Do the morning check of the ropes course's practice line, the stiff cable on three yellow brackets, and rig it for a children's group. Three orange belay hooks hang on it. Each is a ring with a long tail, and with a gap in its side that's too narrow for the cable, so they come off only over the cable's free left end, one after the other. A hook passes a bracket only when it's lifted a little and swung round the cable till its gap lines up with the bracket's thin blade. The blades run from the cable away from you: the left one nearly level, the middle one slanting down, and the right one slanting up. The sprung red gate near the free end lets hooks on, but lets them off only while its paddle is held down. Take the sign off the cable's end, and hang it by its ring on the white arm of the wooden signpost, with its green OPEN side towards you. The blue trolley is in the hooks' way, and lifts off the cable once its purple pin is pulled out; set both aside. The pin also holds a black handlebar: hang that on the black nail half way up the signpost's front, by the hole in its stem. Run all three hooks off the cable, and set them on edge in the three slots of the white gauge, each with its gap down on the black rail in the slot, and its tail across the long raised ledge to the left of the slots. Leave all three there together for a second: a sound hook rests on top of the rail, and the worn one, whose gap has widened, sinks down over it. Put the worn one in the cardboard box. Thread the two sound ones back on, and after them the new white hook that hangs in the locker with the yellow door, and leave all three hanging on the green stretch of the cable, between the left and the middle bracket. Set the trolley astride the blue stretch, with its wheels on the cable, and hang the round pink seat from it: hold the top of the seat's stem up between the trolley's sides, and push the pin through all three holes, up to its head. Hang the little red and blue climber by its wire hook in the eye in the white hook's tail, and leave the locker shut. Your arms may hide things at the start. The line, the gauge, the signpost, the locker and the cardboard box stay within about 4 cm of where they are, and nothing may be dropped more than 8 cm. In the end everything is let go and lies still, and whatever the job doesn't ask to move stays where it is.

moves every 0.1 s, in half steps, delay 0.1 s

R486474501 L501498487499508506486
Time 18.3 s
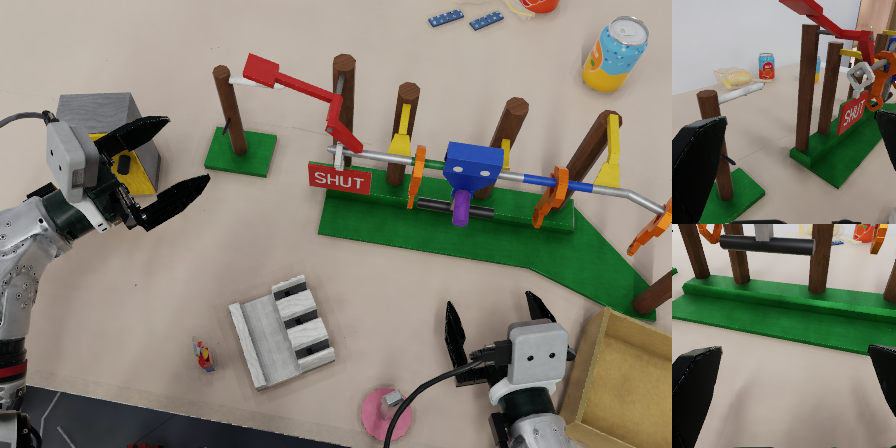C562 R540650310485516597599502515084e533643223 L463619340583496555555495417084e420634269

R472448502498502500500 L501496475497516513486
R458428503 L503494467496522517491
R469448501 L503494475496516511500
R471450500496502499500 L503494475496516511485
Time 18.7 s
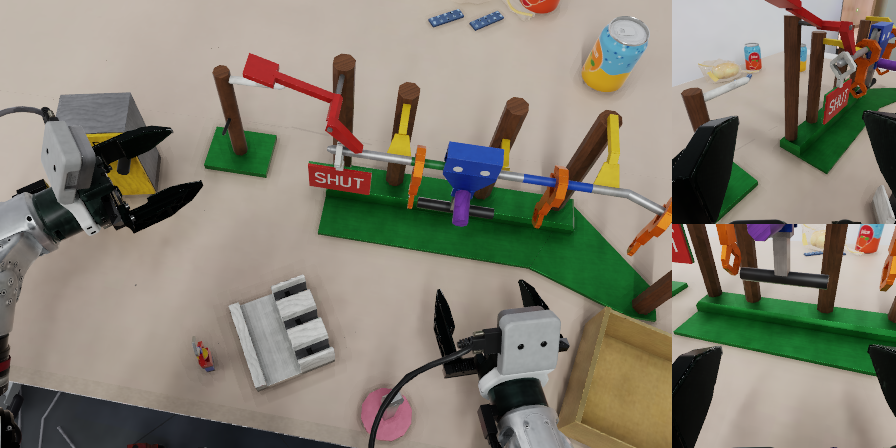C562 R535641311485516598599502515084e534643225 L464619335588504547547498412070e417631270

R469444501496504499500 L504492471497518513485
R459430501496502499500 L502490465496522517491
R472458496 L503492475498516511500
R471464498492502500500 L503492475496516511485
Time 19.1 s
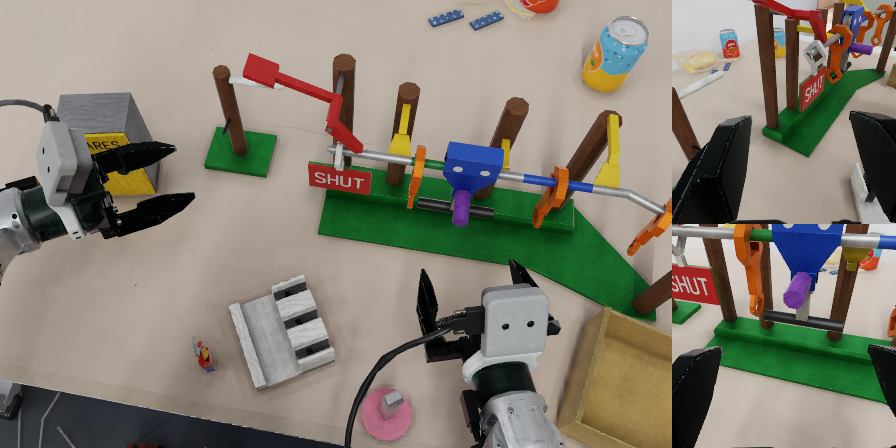C562 R529630311487517598599501513084e534643234 L464618330592512537538499407055e414628270

R466456501492504500500 L502490473496518511486
R454440504492502500500 L502490465495522515492
R471474496489502498500e485482579 L501492477498516511500
R460496507487500495500 L503492475496516511485
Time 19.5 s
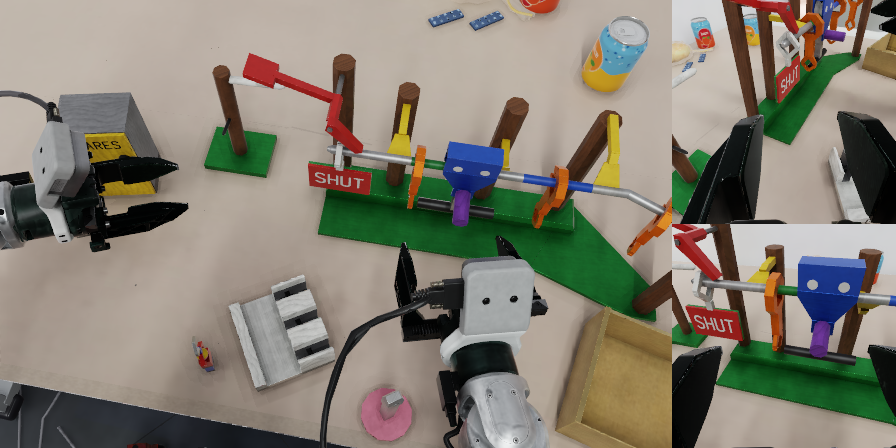C562 R524619312491518598600501509084e530641251 L464617325594521526526500403039e412623271

R443500521487502497500 L502490471497520513485
R425490531490498500500 L499490467496522517491
R426516535489496498500 L499492478498514511500
R435540541491500498500e488504501 L500496490499506504500
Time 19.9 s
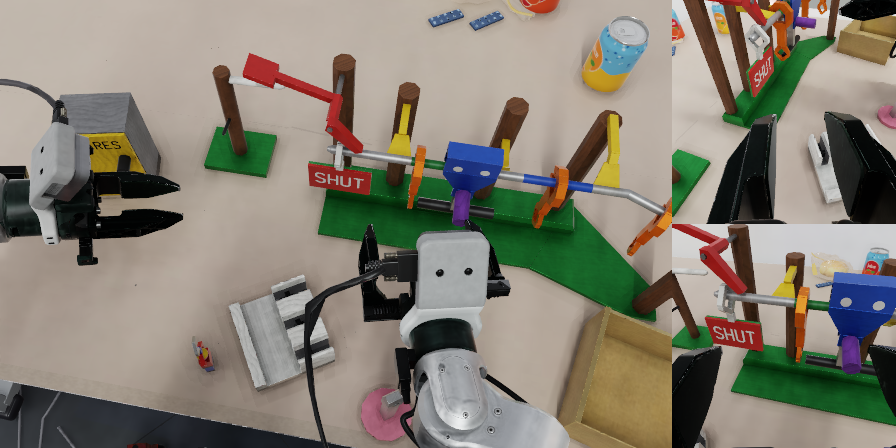C562 R514618316491522597600502509084e527639257 L464616321595529516516500401027e410620272

R450546544493506495500e504506489 L500496498
R462530533 L498496500
R463526527 L498496502
R471524525 L497496503
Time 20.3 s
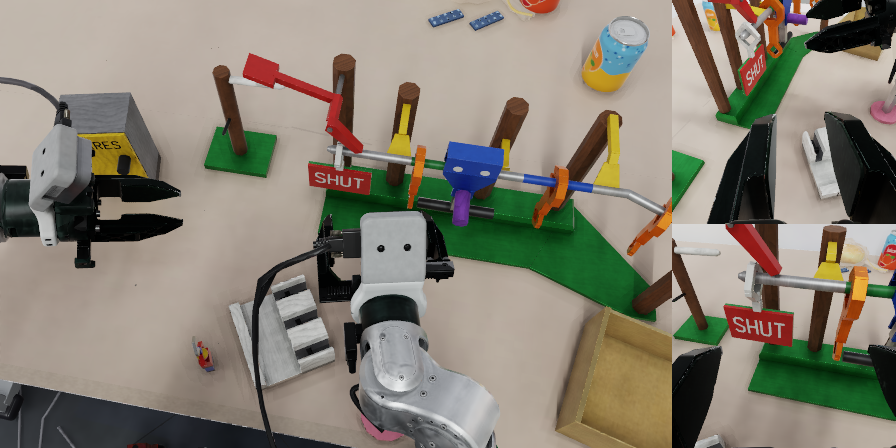C562 R506625323493526596600500507084e526639257 L465616320595529514515500401027e410620272

R475526524498502498500 L497496503
R478522521 L498496502
R483516516
R485510514
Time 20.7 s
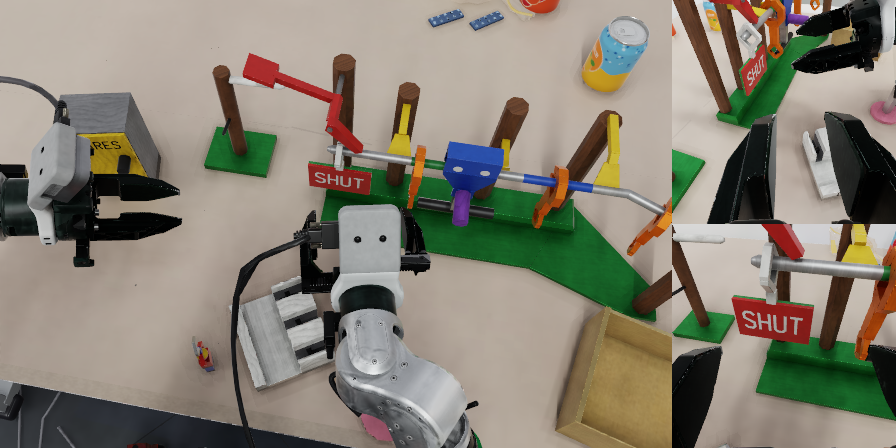C562 R504630326495527596600500505084e525640257 L465616320595529515515500401027e410620272

R486508511
R486508511
R486508511
R486508511500502498500
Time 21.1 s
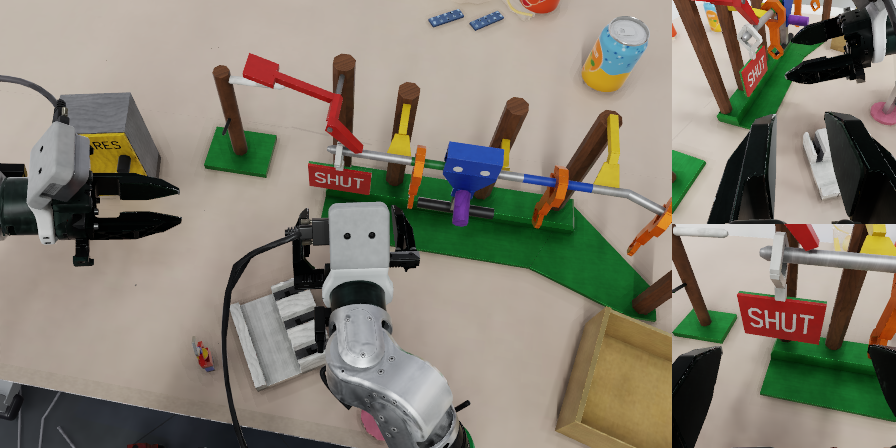C562 R502631327495527596600500505084e525640257 L465616320595529515515500401027e410619272

R490504508
R493500506
R499496504
R497494503
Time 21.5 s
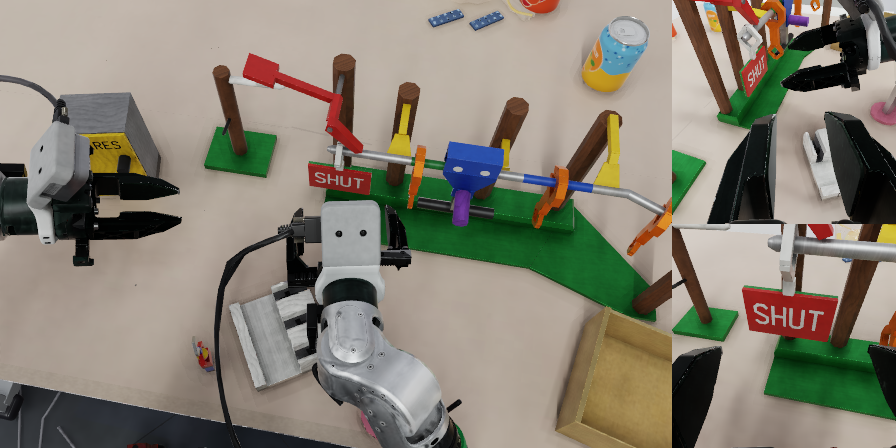C562 R501632328495528596600500505084e524640257 L465616320595529515515500401027e410619272

R497494503
R497494503
R498496502
hold
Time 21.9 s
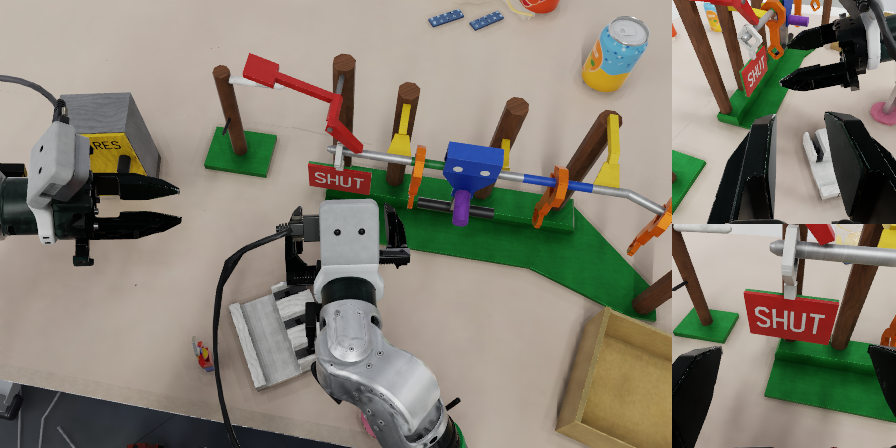C562 R501632328496527596600499505084e524639258 L465616320595529515515500401027e410619272

hold
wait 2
R499508523
R499514541
R498512539
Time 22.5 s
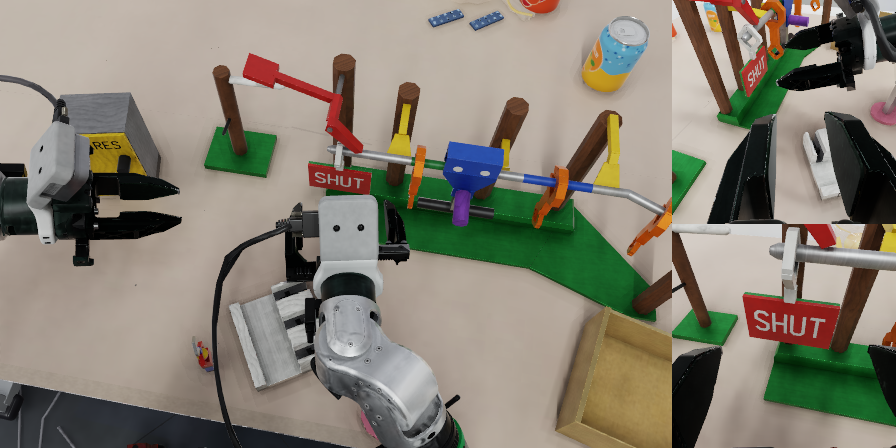C562 R500633332495527596600499505084e524638259 L465616320595529515515500401027e410619272

R501512534
R503510532
R503510532
R502508526
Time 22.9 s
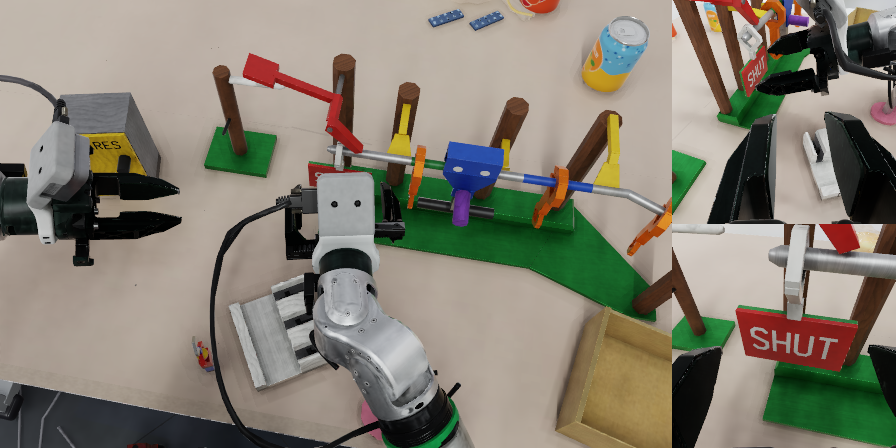C562 R500635338496528596600499505084e523637262 L465616320595529515515500401027e410619272

R502504520
R502502518500502502500
R500502516
R500502516
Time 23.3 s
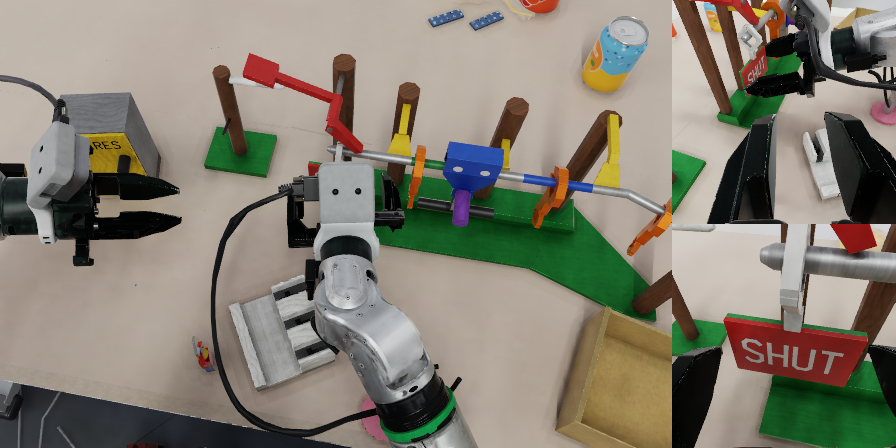C562 R500636340496528596600499504084e523636263 L465616320595529515515500401027e410619272

R502502518
R499498515
R500496508
R498496502
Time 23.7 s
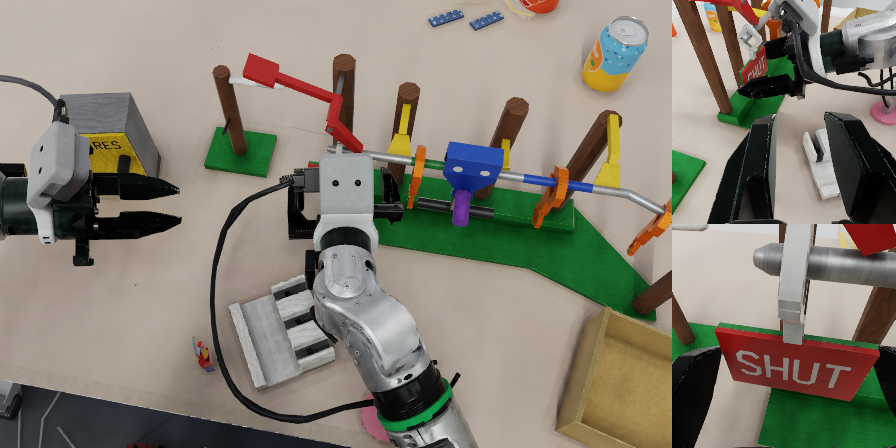C562 R500637342497529596600500503084e523635264 L465616320595529515515500401027e410619272

R500494502
R500494502
R500496500
R500496500
R500496500
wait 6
R502500502500500500476 L514500472501510504500
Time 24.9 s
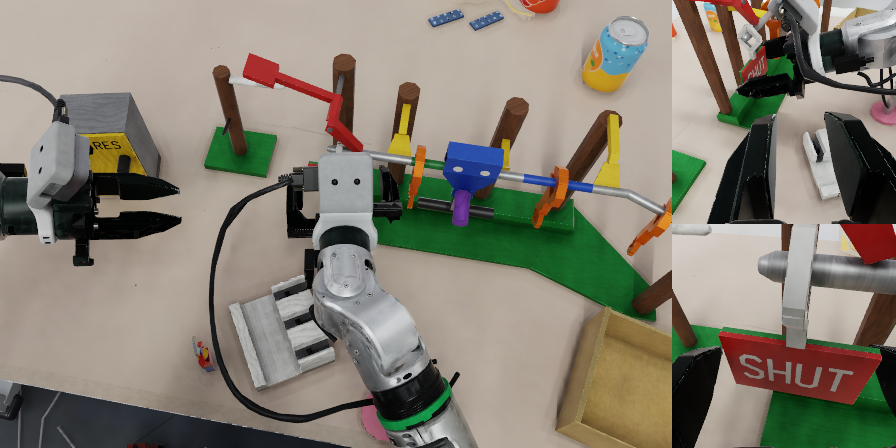C562 R500636342496528596600500504079e522635264 L465616320595529514515500401027e410619272

R502500502500500500476 L529502447504522507500
R500500500500500500486 L537502435504526507500
R490496502500500500493 L538502432504530507500
R480492504498498500493 L541504427504532509500
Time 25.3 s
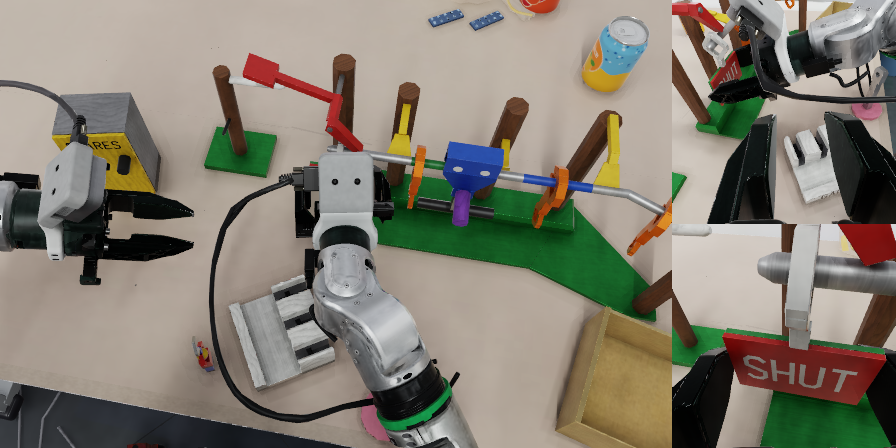C562 R499635343496527596600500504067e522634265 L471615310595533501500504400027e410619272

R475492506498498500493 L538506430504530509500
R469502490 L539506428504530509500
R462510476 L539504428502530510500
R459508470 L536504433502528510500
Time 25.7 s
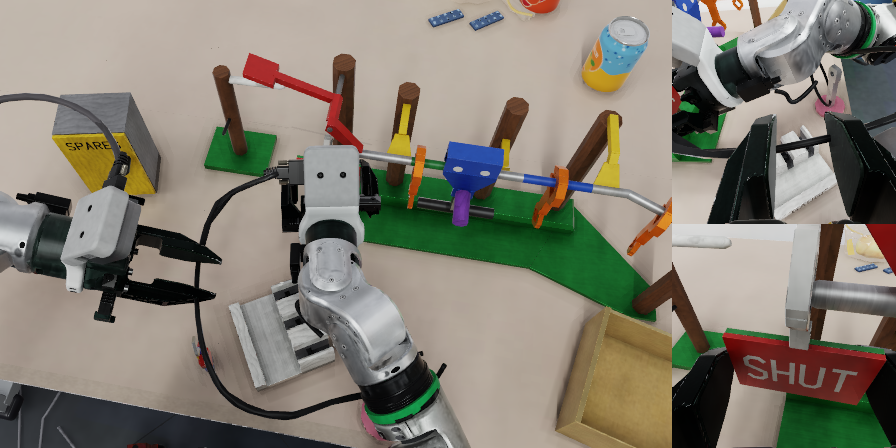C562 R495635342496528596600501504067e520635265 L477615299592537487483507402027e410619272

R467504454500482498490 L522506458499518506500
R477502440501468496490 L510506481498508502500
R478500435502454498490 L503504497
R475498442502452500504
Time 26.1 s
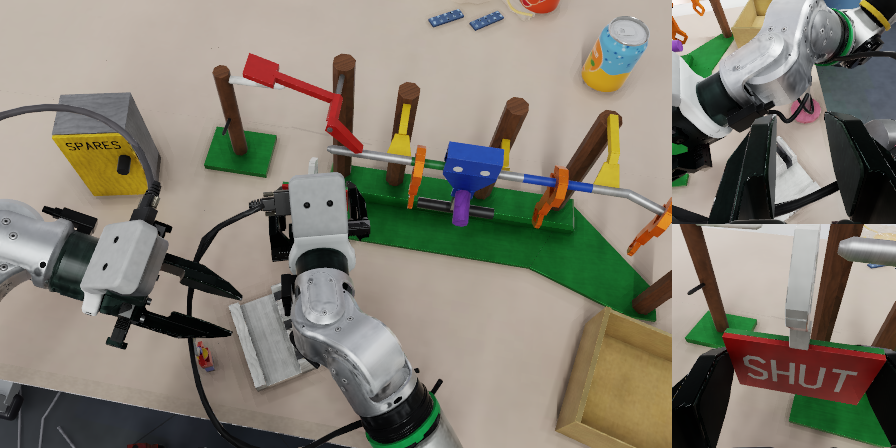C562 R492635333484527595598498517067e524637261 L480615293589540480475507403027e410618274

R478496447502450500500
R481498449500452500490
R483498449500452500490
R485498450500452502504
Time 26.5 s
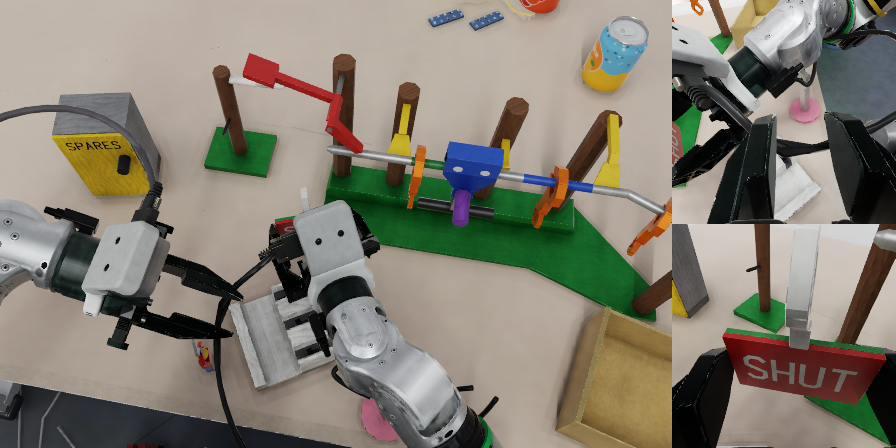C562 R490635325458527587589496545067e534636256 L480616293589540480475507403027e410618274

R489496451501454504500
R489494451501454504490
R487492452501454504490
R492494453500454502490
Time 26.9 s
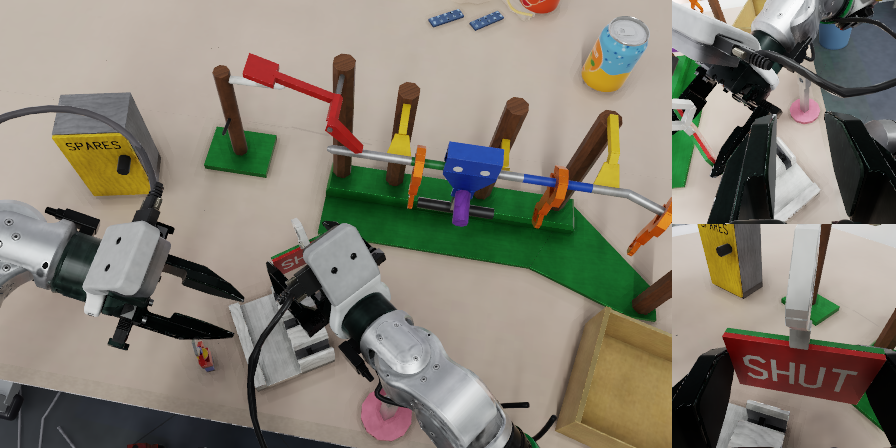C562 R488634317435527572573495568067e543632252 L480616293589540479475507403027e411618274

R494494452500456502504
R498496453502456502500
R501498457502458502490
R501498457502458502490
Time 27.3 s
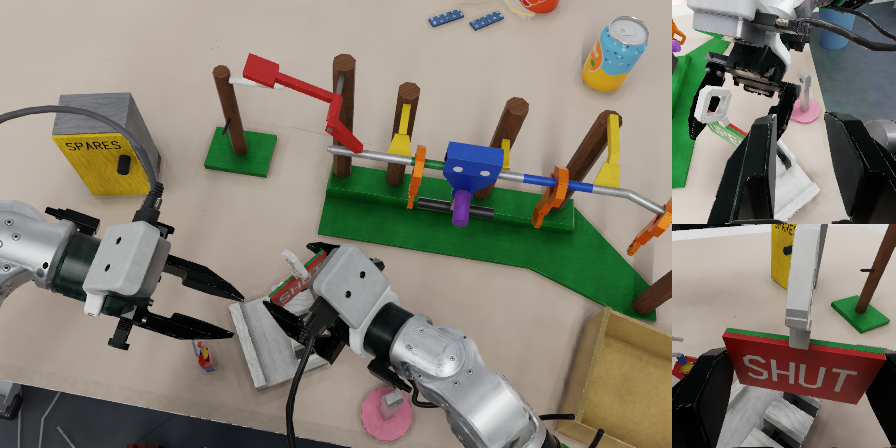C562 R487633309418525551551494586067e548629250 L480616293589540479475507403027e411618274

R501498457500458500490
R501498457500458500504
R503498475500474500500
R503500477500476500490
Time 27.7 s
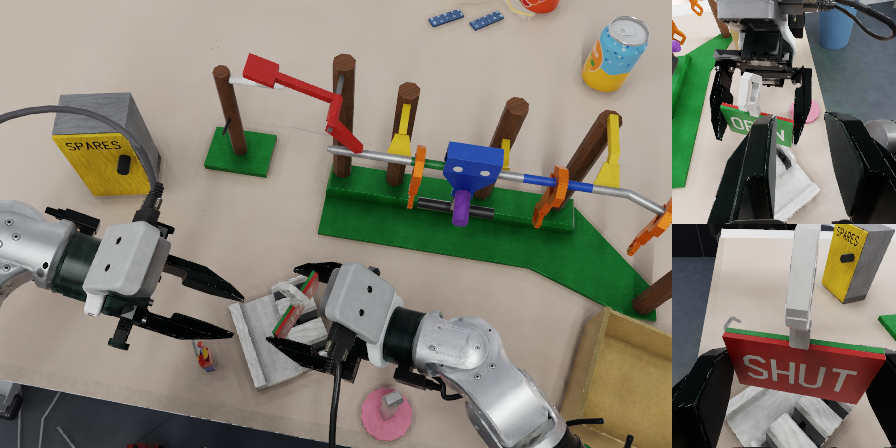C562 R486632301407525529528493596067e550626249 L480616293589540479475507403027e411618274

R505500476500476500490
R505500476500476500504
R507500486500486500500
R506500490500490500490
